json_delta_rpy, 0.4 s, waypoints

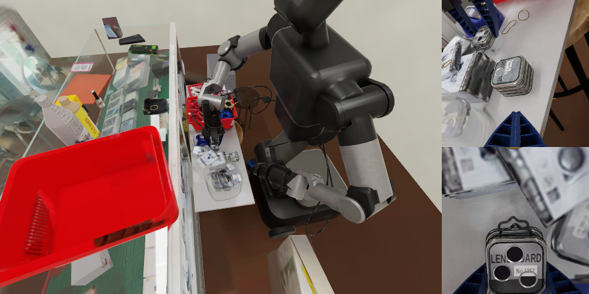R 317 -135 31, 0 18 -98, 100 -7 -1, 45. L 166 45 65, 48 -76 -44, -85 -27 -45, 0. Camera 424 535 938, -13 -57 -81, -98 22 0

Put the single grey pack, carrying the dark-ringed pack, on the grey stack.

{"right": {"position": {"x": -36.4, "y": -29.1, "z": 58.4}, "rotation": {"roll": 0.3, "pitch": -0.3, "yaw": -5.8}, "grip": 0.00}, "left": {"position": {"x": 0.3, "y": -0.1, "z": 0.1}, "rotation": {"roll": 0.0, "pitch": 0.0, "yaw": 0.1}}}
